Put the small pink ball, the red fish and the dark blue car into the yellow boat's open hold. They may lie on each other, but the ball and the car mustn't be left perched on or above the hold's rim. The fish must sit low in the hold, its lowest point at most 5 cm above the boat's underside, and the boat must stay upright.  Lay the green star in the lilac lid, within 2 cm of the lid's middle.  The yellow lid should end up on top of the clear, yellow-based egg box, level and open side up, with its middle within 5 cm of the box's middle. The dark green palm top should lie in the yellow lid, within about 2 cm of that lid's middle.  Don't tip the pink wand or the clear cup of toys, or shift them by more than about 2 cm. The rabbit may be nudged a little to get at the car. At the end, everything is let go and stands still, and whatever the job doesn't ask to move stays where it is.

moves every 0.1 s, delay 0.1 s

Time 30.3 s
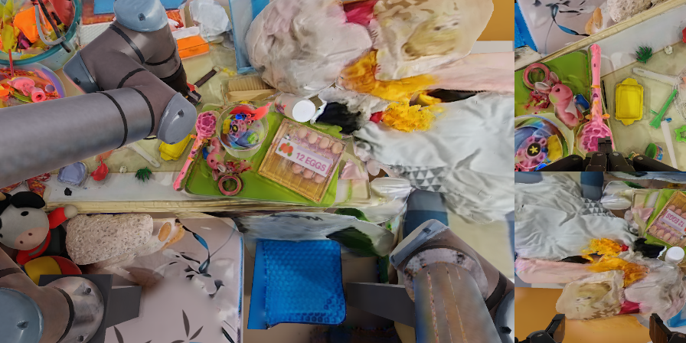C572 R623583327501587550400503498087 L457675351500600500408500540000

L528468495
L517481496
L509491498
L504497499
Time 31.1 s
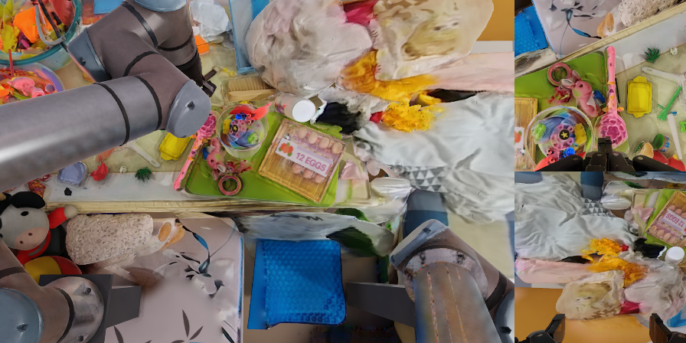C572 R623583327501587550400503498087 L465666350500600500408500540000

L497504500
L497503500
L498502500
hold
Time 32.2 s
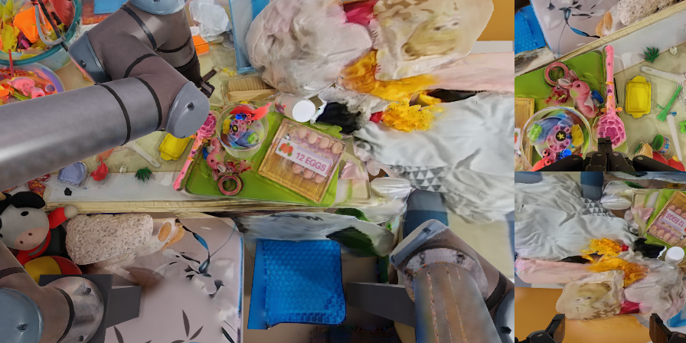C572 R623583327501587550400503498087 L463671351500600500408500540000

L442613528500501500500
L450594521
L438604516
L430607508
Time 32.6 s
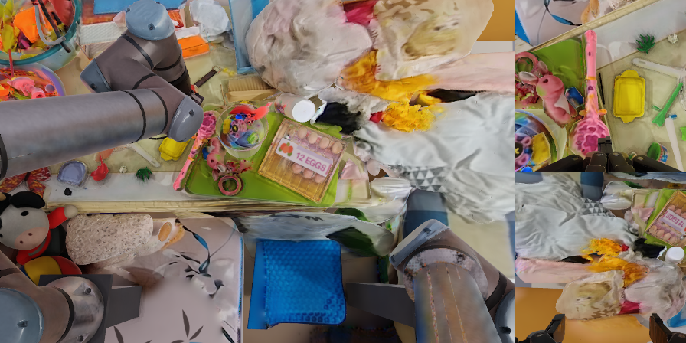C572 R623583327501587550400503498087 L453692357500600499409501540000

L443584504
L438585498500501500500
L442575493
L451562491
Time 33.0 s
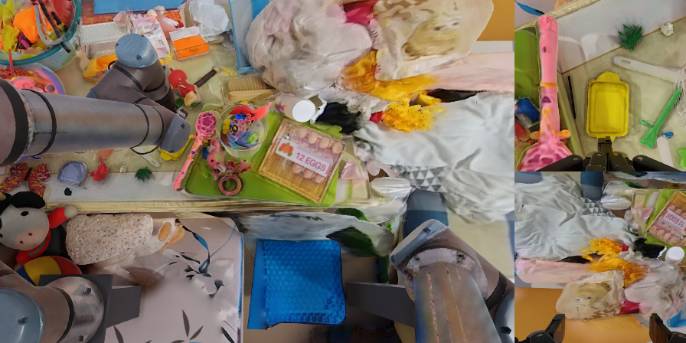C572 R623583327501587550400503498087 L438714358500600499409501541000

L464544492
L478527495
L488514497
L494507499
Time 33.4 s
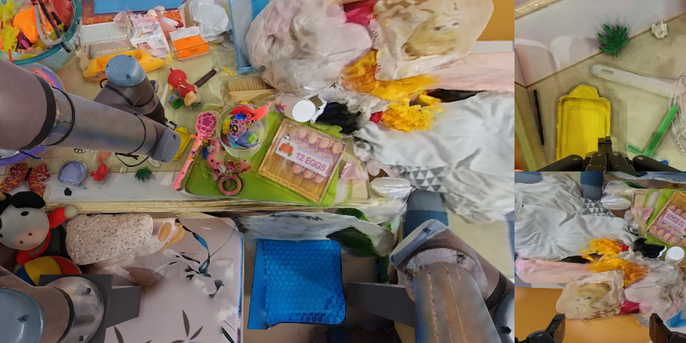C572 R623583327501587550400503498087 L428726356500600499409501541000

L497503499
hold
hold
hold
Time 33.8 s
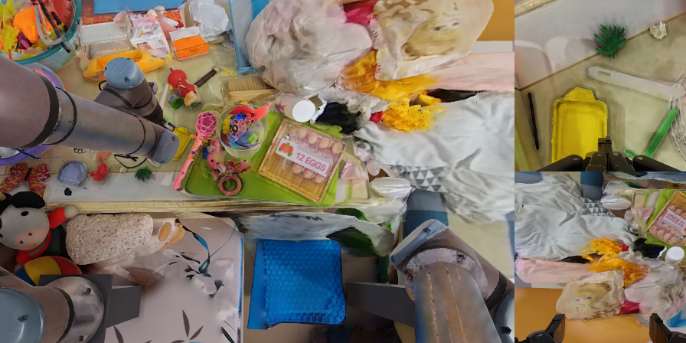C572 R623583327501587550400503498087 L427727356500600499409501541000

hold
hold
L500503500500500500524
L500507500500500500524
L500510500500500500524
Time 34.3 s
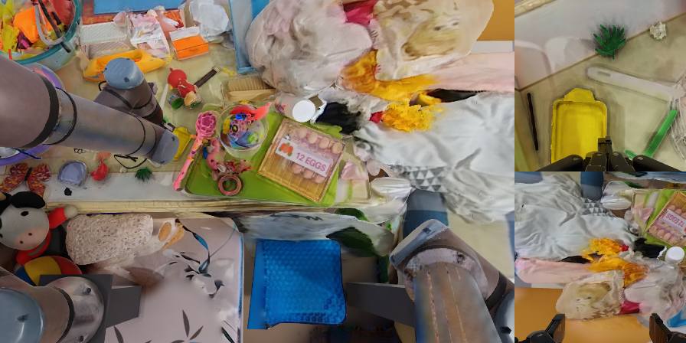C572 R623583327501587550400503498087 L427728356500600499409501541001

L500512500500500500523
L500512501501500500507
L500511501
L500511501
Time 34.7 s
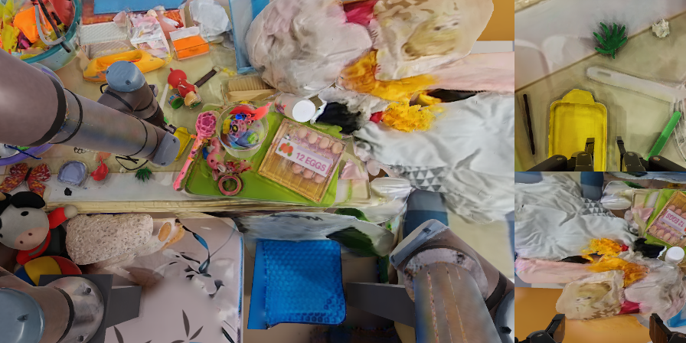C572 R623583327501587550400503498087 L427731356500600500409500541024

L500510500
L500509500
L500508500
L500507500
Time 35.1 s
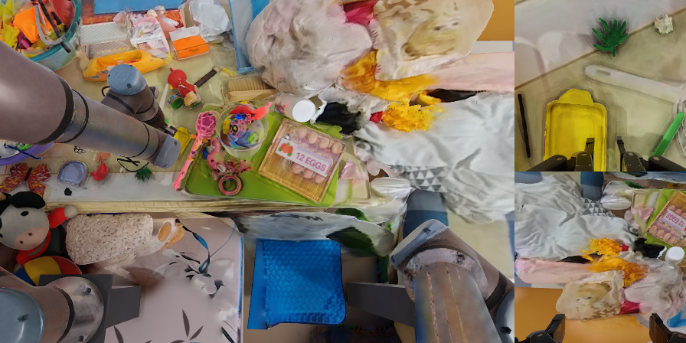C572 R623583327501587550400503498087 L427733356500600500409500541024

L500506500
L501505501
L501505501
L501505501
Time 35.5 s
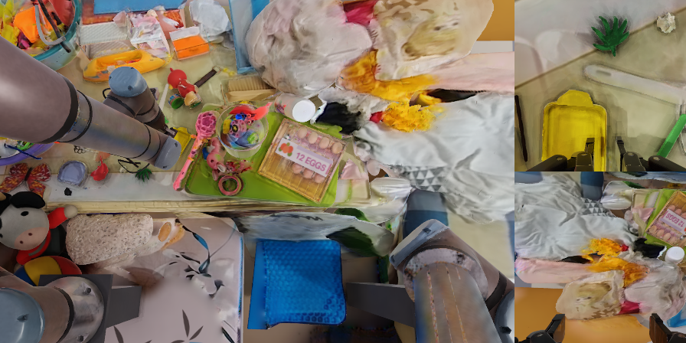C572 R623583327501587550400503498087 L427734356500600500409500541024

L500505501
L500504501
L500504501
L500504501
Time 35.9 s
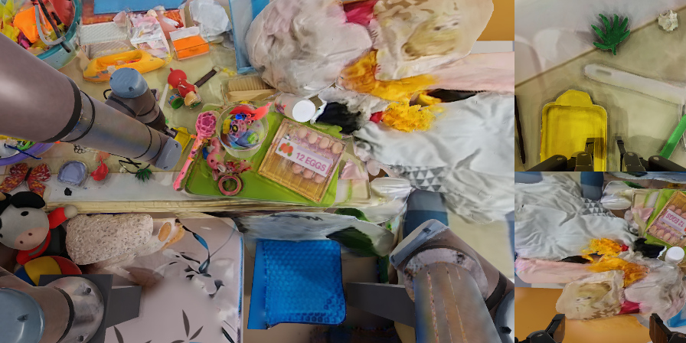C572 R623583327501587550400503498087 L427735356500600500409500541024

L500504500
L500504500
L500504500
L500504501
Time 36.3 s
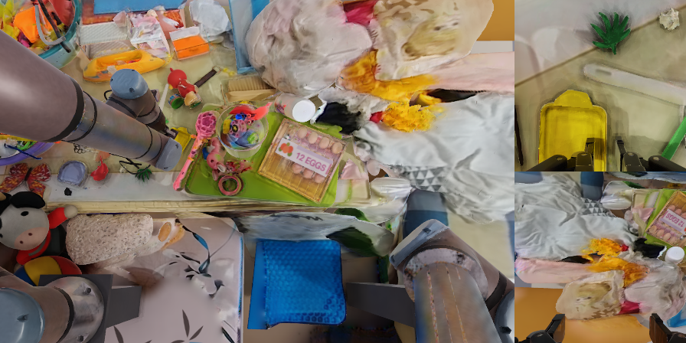C572 R623583327501587550400503498087 L427736356500600500409500541024

L500504500
L500500500
L500500500
L500499500
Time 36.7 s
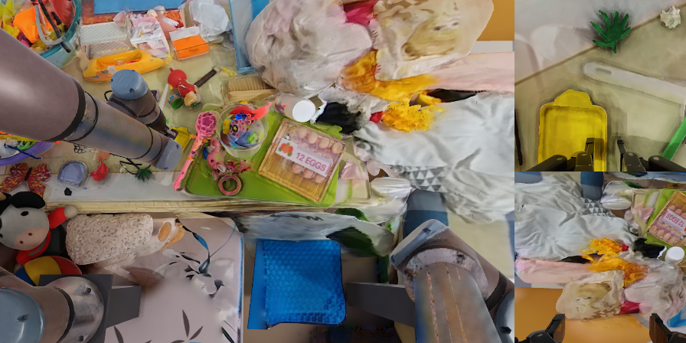C572 R623583327501587550400503498087 L427737356500600501409500541024

hold
L500499500500500500476
L500499500500500500476
L500499500500500500476
hold
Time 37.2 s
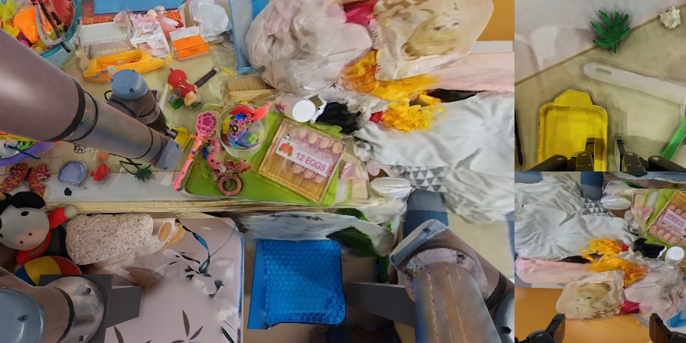C572 R623583327501587550400503498087 L427736356500600501409500541009

L500499499500500500492
hold
hold
hold
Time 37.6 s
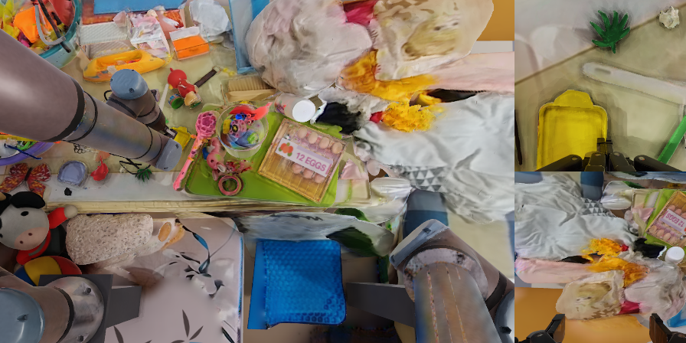C572 R623583327501587550400503498087 L426736356500600501409500541002

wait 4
L501481500
L501462500
L501445500
L501433500
L501427500
L501425500
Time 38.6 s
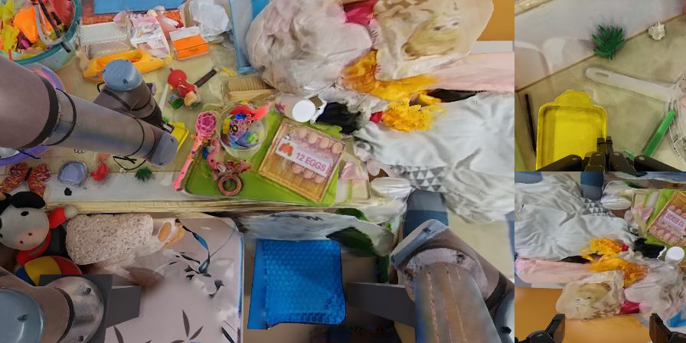C572 R623583327501587550400503498087 L426723356500600501409500541002

L509424488
L518424475
L526424463
L523442468
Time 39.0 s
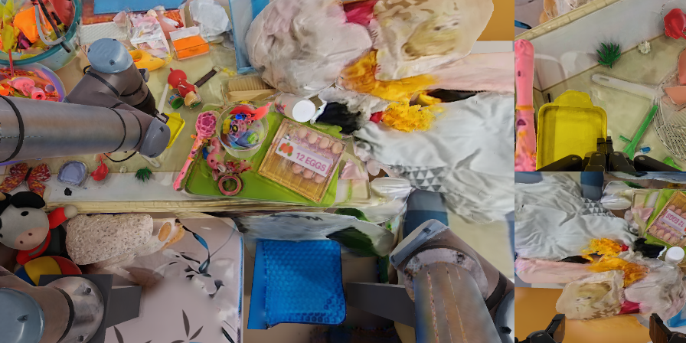C572 R623583327501587550400503498087 L428707354500600501409500541002

L526442464
L528441461
L531436456
L534430452
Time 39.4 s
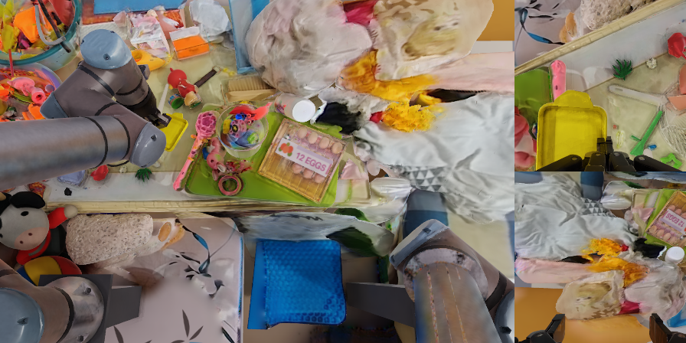C572 R623583327501587550400503498087 L435693345500600501409500541002

L526445462
L527444461
L528442459
L531436455
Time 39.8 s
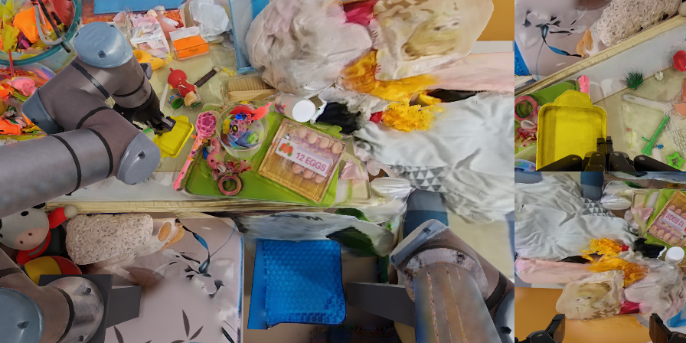C572 R623583327501587550400503498087 L443676334500600501409500541002

L525449464
L518463475
L510478486
L505488493
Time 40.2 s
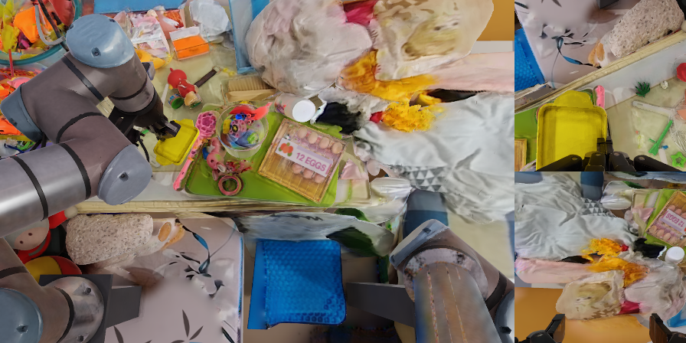C572 R623583327501587550400503498087 L448666326500600501409500541002

L503494497
L502497499
hold
hold
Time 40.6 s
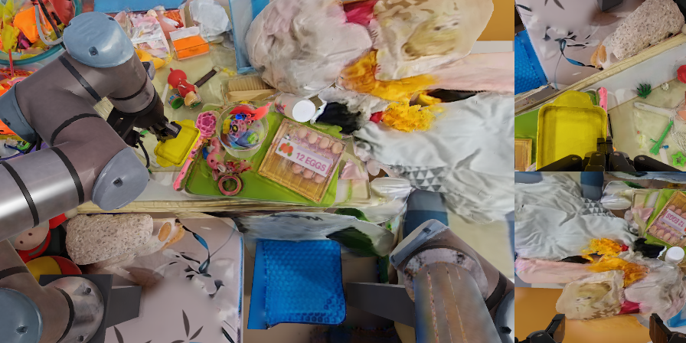C572 R623583327501587550400503498087 L449663325500600501409500541002

hold
L499502501
L499502501
L499502501
hold
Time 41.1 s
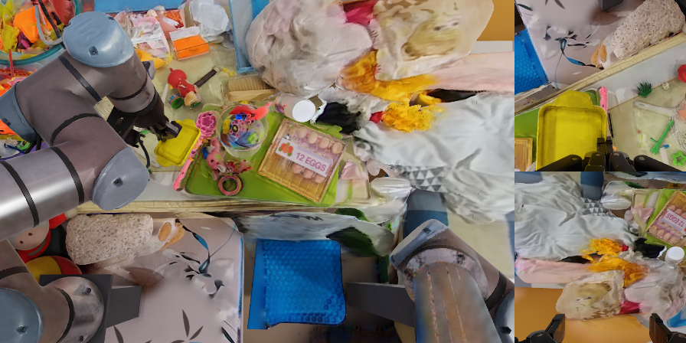C572 R623583327501587550400503498087 L449663325501600501409500541002

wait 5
L506500503
L524504510
L550510521
L582520532500501500498
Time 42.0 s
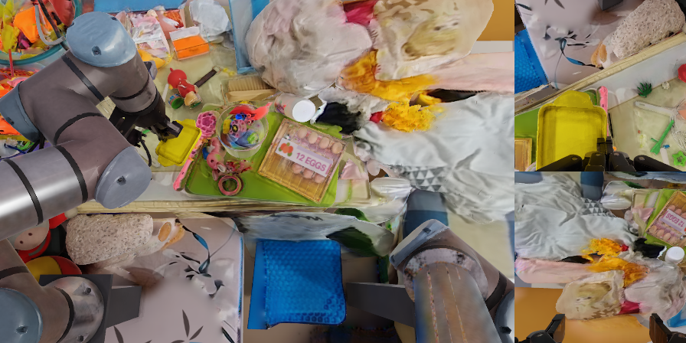C572 R623583327501587550400503498087 L451664326500600501409500541002

L612534539
L595531532
L612545531500502500498
L624560527
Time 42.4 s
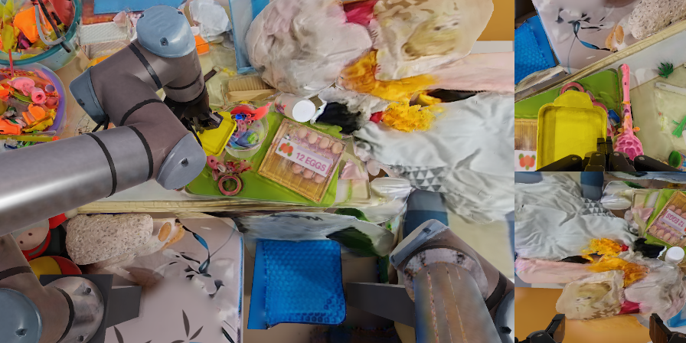C572 R623583327501587550400503498087 L475671335500600500409500542002

L601551520
L612565515
L614576508500502500498
L590562504
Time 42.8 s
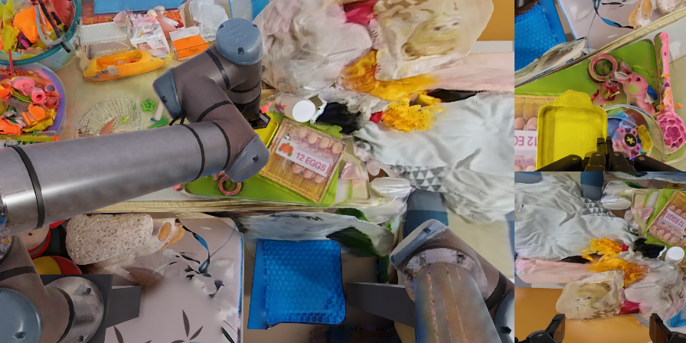C572 R623583327501587550400503498087 L498683340500600500410500543002

L589568499
L578565496
L564555495
L545540495
